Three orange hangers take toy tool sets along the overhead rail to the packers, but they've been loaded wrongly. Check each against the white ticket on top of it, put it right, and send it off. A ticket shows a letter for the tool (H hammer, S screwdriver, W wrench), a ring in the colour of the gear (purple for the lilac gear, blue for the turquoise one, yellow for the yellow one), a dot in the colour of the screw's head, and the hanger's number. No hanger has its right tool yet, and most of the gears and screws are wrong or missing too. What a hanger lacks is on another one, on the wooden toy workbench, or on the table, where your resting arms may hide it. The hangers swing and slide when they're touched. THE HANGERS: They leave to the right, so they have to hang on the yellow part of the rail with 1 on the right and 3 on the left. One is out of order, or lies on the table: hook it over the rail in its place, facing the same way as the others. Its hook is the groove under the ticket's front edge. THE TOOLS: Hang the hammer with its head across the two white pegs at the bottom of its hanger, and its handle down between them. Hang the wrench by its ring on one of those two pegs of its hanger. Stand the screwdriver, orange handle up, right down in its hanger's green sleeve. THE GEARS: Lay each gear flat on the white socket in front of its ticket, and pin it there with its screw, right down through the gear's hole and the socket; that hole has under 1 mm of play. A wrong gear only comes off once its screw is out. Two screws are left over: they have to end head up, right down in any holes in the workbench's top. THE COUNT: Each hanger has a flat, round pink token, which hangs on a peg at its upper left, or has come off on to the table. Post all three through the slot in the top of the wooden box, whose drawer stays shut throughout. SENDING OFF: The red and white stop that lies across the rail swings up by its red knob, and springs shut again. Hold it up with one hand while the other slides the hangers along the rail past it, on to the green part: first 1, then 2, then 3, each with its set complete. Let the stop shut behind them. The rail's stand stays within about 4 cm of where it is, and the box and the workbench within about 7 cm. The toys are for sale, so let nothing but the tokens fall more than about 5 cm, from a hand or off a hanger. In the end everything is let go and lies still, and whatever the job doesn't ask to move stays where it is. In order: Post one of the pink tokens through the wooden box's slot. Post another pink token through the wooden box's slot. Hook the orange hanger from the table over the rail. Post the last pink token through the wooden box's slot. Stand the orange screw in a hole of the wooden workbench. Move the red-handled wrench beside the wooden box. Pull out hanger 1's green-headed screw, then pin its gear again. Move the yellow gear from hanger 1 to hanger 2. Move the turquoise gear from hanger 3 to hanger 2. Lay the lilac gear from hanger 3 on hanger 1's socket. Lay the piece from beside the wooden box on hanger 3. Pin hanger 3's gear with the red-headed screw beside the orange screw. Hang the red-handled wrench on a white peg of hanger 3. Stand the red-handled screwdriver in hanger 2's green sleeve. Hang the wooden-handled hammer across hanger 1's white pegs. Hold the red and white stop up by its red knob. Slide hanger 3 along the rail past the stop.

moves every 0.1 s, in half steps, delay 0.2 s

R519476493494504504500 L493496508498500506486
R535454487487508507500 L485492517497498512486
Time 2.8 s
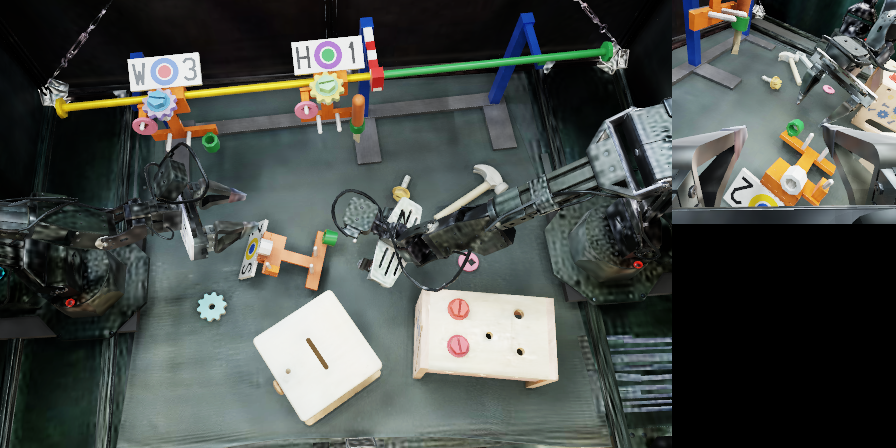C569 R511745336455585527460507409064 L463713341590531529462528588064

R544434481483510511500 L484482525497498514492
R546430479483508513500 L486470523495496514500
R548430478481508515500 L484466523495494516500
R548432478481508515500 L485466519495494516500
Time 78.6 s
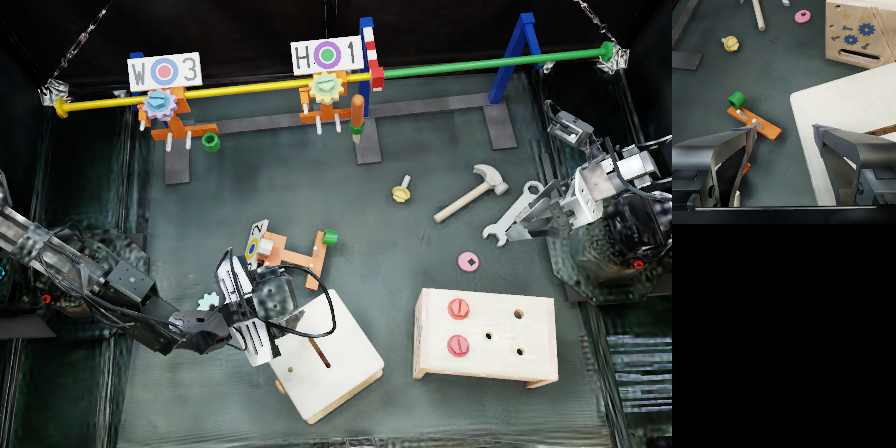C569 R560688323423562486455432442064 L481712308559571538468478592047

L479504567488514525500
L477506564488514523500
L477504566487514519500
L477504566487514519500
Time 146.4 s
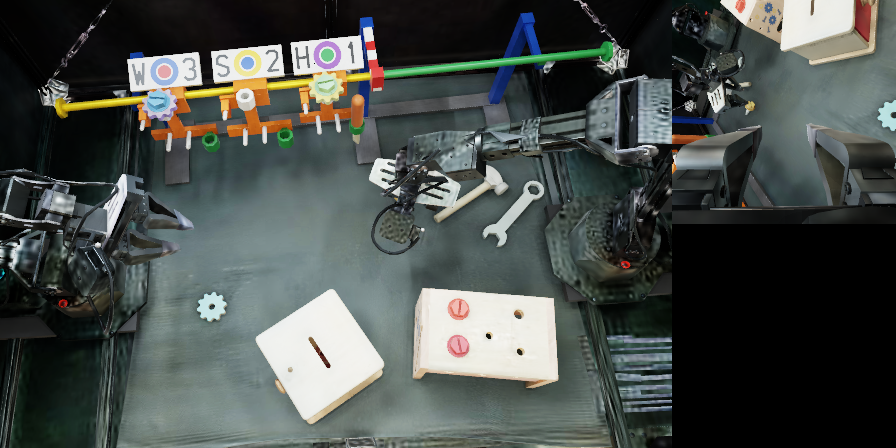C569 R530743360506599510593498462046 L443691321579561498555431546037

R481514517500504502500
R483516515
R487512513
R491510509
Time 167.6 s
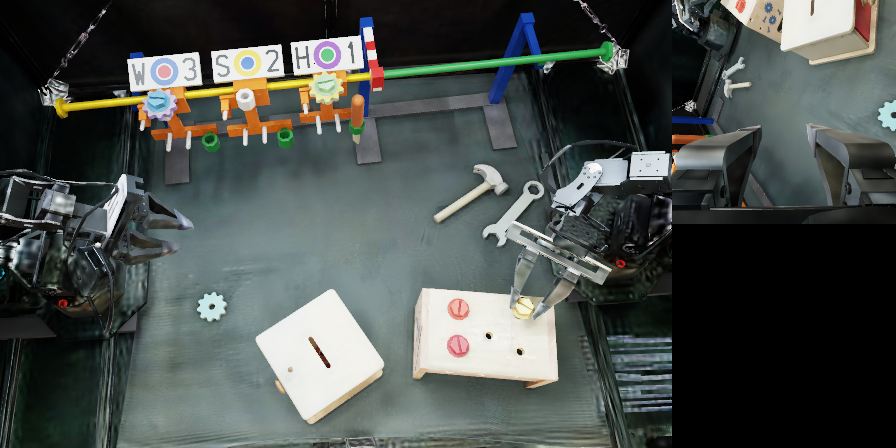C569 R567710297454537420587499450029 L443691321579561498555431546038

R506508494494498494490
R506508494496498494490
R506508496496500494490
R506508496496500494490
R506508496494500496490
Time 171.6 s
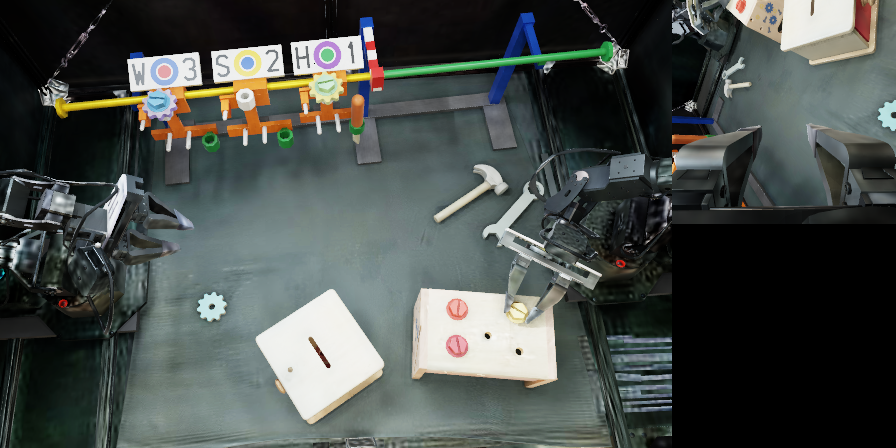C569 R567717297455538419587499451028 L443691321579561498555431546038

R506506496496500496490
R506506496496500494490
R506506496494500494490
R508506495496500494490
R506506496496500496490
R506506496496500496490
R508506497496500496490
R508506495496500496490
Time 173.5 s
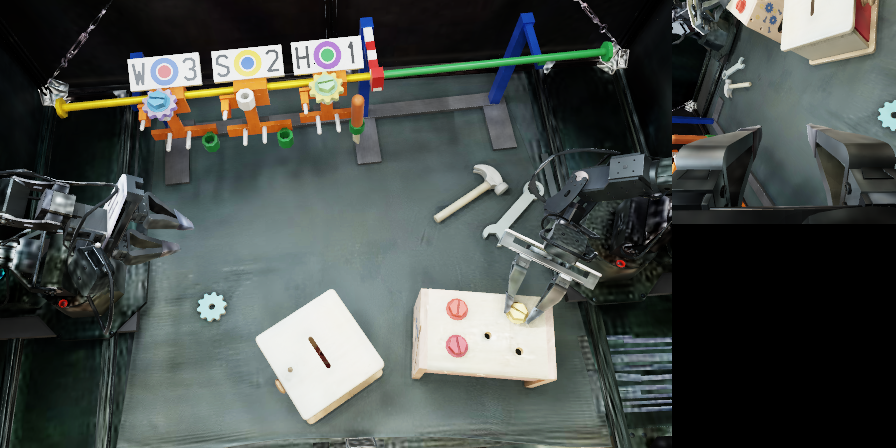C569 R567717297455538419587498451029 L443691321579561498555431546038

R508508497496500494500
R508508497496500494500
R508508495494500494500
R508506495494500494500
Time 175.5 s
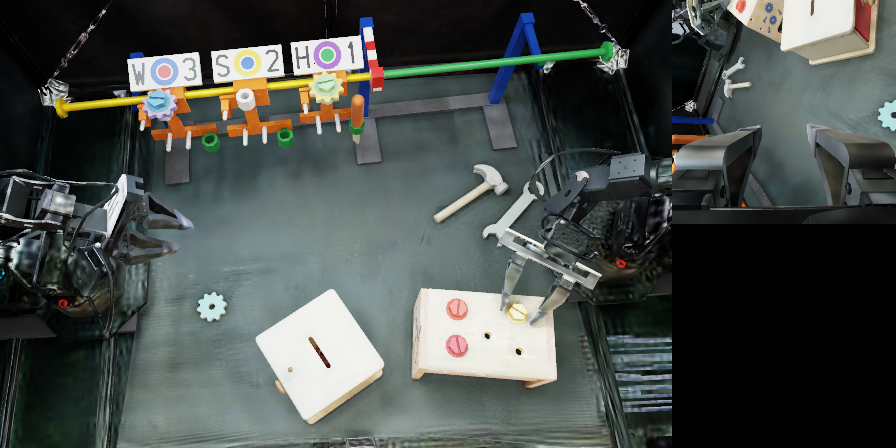C569 R567717297454538419587499450040 L443691321579561498555431546038

R508506495494500494500
R508506495494500494500
R508506495496500494500
R506506496496500496500
R506506496
R506506496
R506506496
R506504496
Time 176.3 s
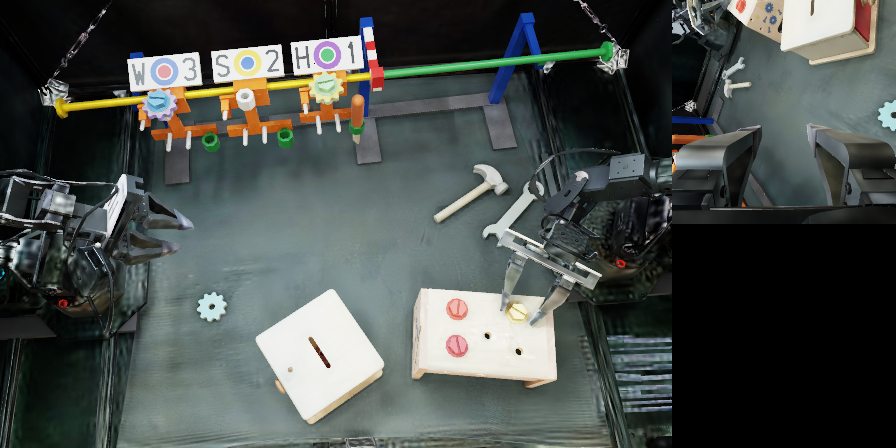C569 R567717297455537419587498450040 L443691321579561498555431546038

R506506496
R517488513
R526472528
R520470530
R510480521
R511484517502498496500
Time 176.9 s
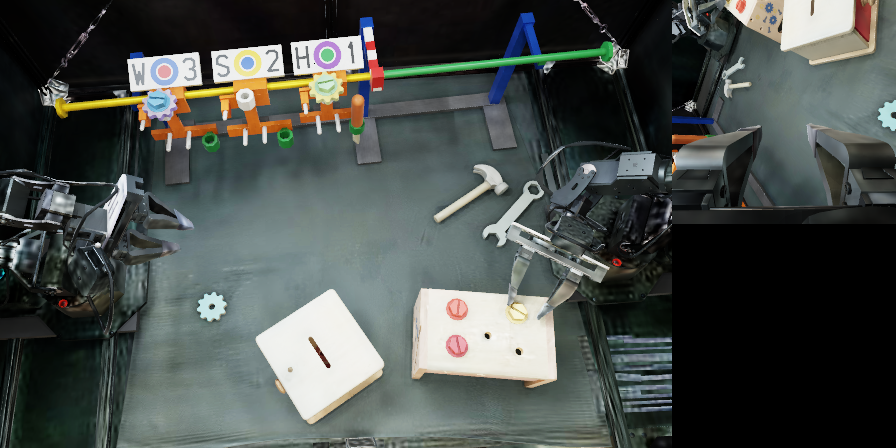C569 R570714301454537419586496450040 L443691321579561498555431546038

R510482523504498494500
R508490533515498483500
R507500541524498474500
R503508544532498472500
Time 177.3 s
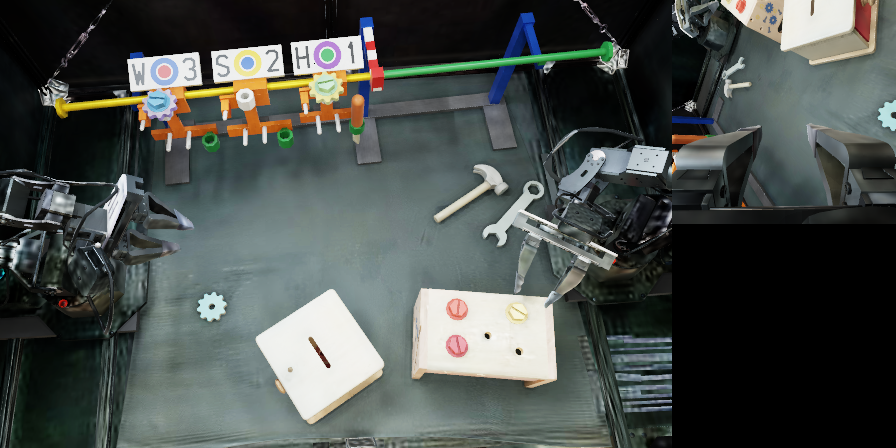C569 R572712305457543420587494450040 L443691321579561498555431546038

R499510546536498473500
R499514546536498473500
R496514548538500475500
R500518548538500473500
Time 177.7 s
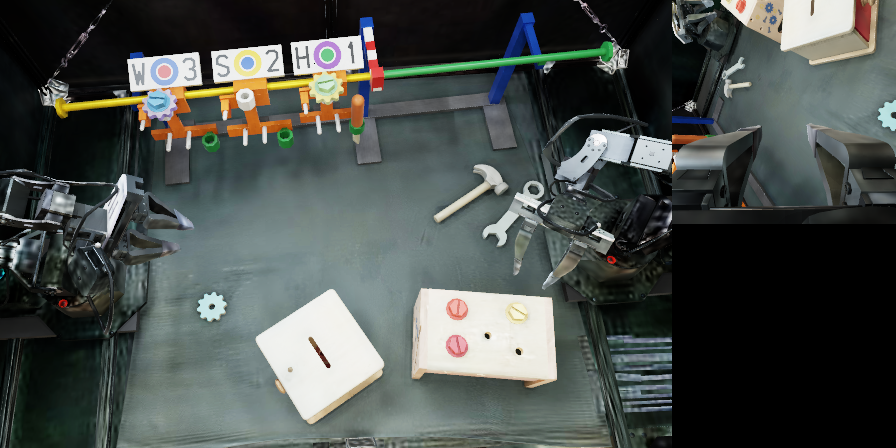C569 R572714312467565432585489448040 L443691321579561498555431546038

R502520548536500473500
R504524548536498473500
R504524548536498473500
R504524548536498471500
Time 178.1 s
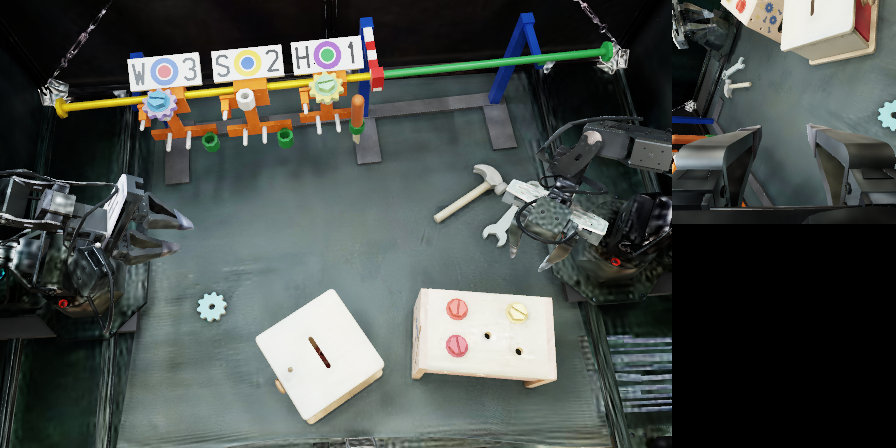C569 R573717321479583449582486445040 L443691321579561498555431546038

R504524548536500471500
R502524548536500473500
R500524550538498475500
R498524552538500475500
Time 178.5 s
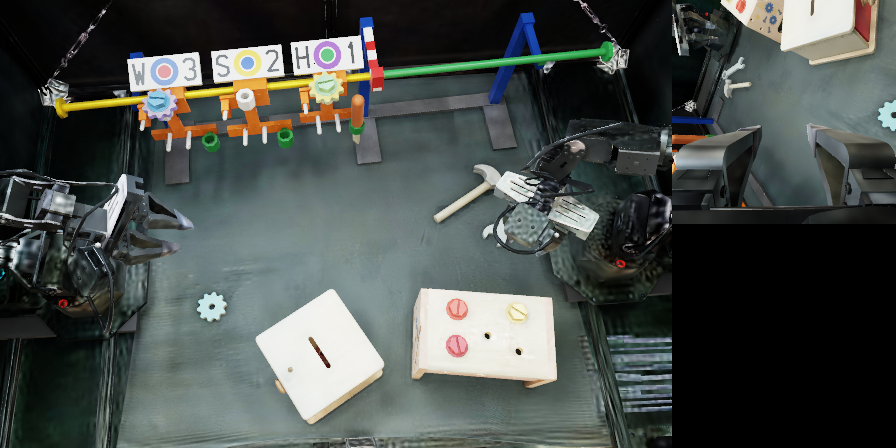C569 R575722329495595468578484440040 L443691321579561498555431546038

R498522554540500477500
R500522556540500477500
R498520554540500479500
R501520546540500477500
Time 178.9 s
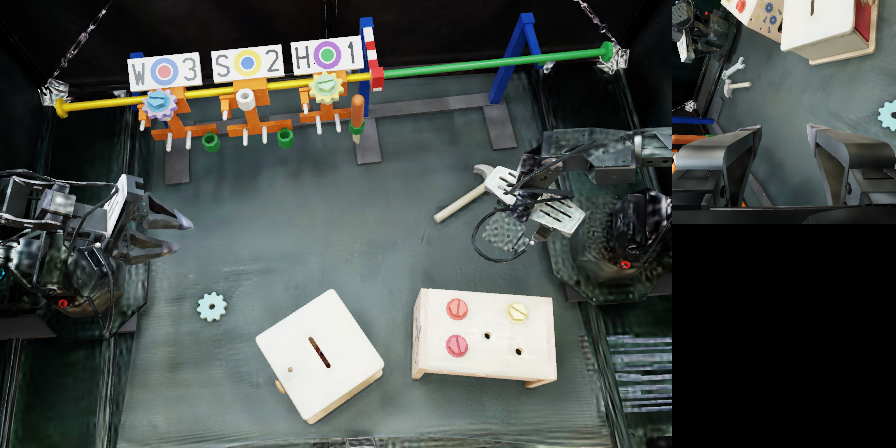C569 R576726338511599491575486435040 L443691321579561498555431546038

R503520540540498475500
R502520532540496475500
R502518526538494475500
R498518520540492477500
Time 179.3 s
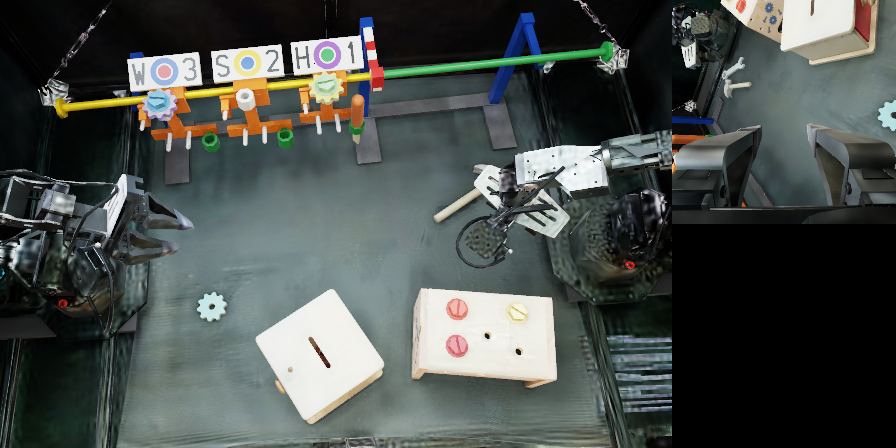C569 R577731345526595514571490431040 L443691321579561498555431546038

R499518518540492477500
R497522514529490484500
R497524510519494491500
R497522508510496497500
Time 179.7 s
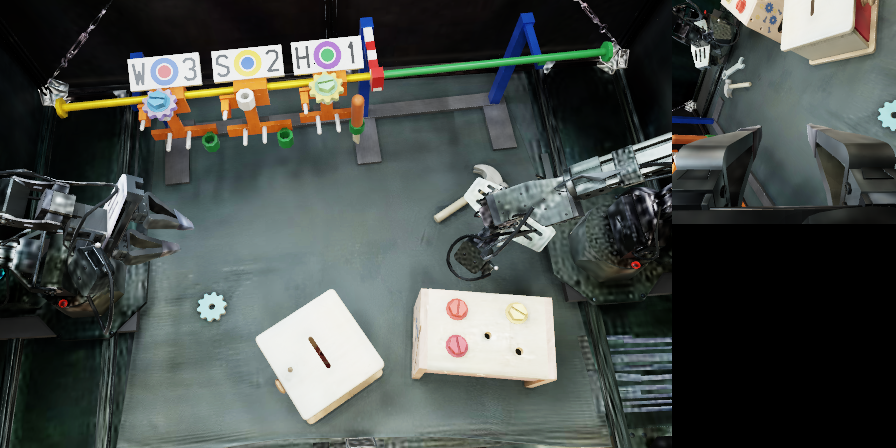C569 R578735348539585535572495431040 L443691321579561498555431546038

R500520506508496499500
R504518506506496496500
R506518504506496496500
R508518507506496496500
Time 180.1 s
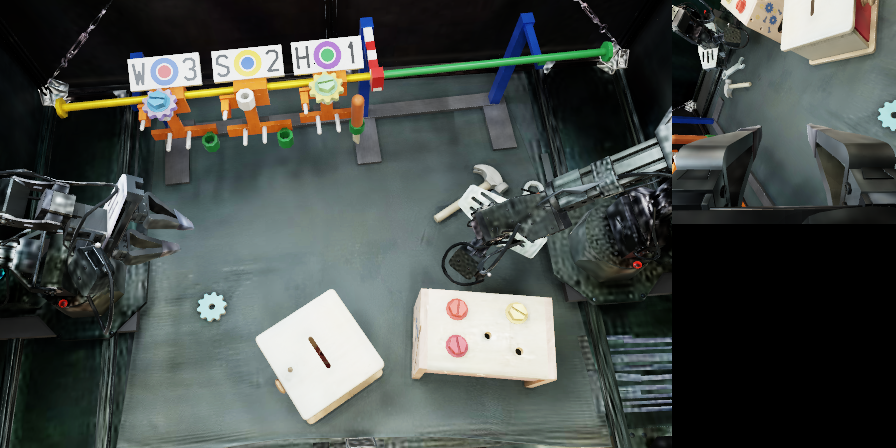C569 R577738349540583539573498431040 L443691321579561498555431546038

R508518505506496496500
R508512505504496496500
R508506503
R506504502
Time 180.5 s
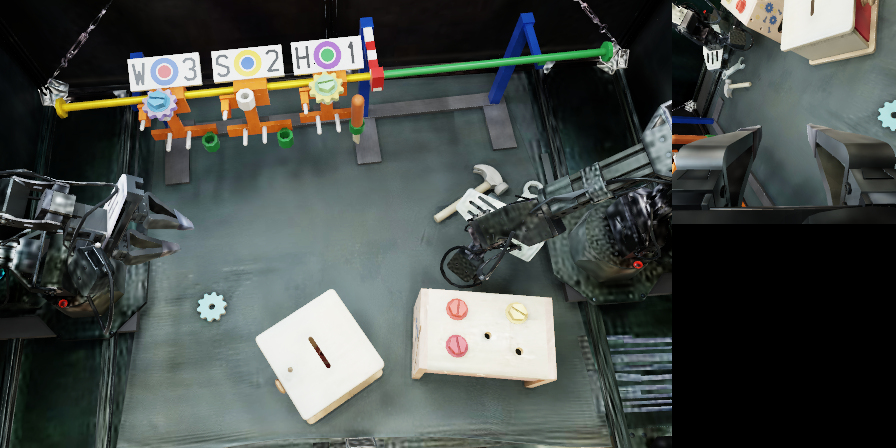C569 R577741349540582542573499432040 L443691321579561498555431546038

R506502502
R508500503
R508500503
R506500502
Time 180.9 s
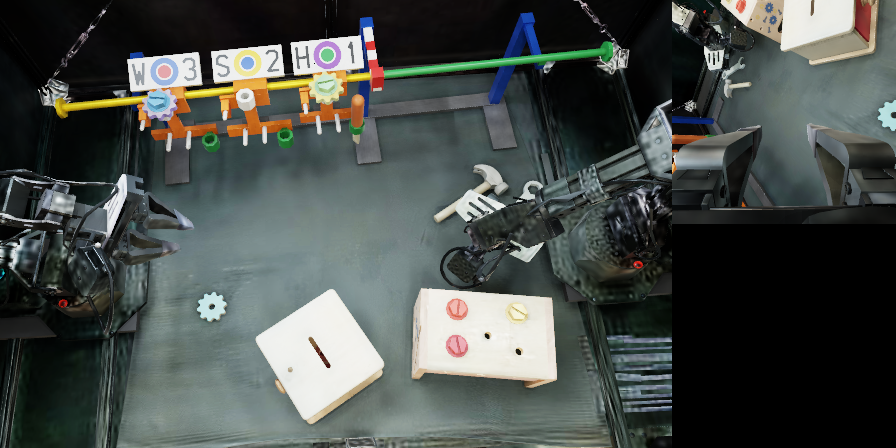C569 R577741349541581542573498432040 L443691321579561498555431546038

R506500502
R506500502
R508500503
R508500503
R506500502
R506500502
R506500502
R508500503
R506500502
R506500502
R508500503
R504500500
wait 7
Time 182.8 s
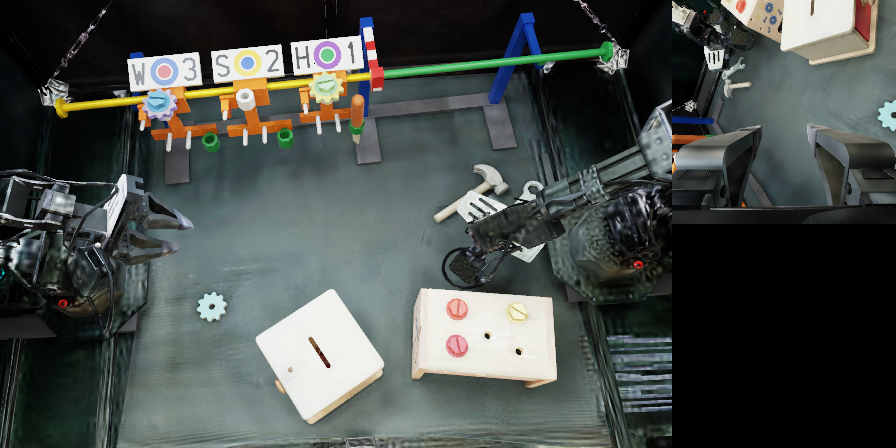C569 R578741349541581543574498432040 L443691321579561498555431546038

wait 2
R504510504
R505518508
R505522508
R506514506
R508514507502504498500
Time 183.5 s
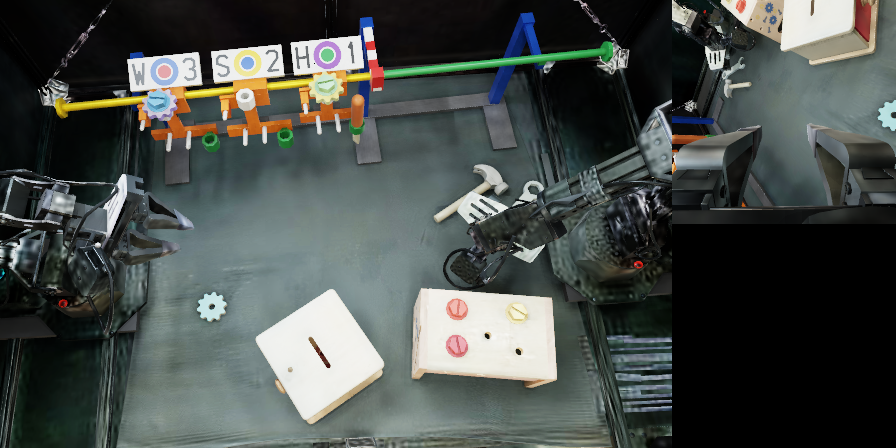C569 R578743350540581543575499433040 L443691321579561498555431546038

R507514509
R507516509
R509518511
R507516509
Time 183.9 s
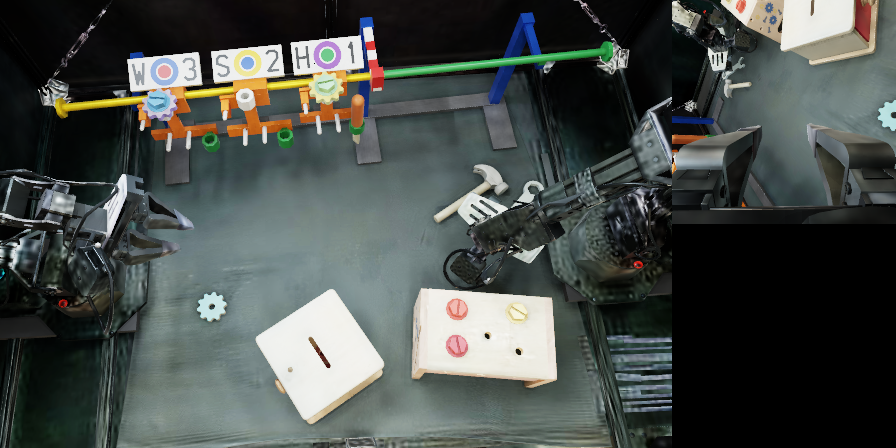C569 R579745351540581543574499433040 L443691321579561498555431546038

R508510507
R506506504
R504504502
R506502502
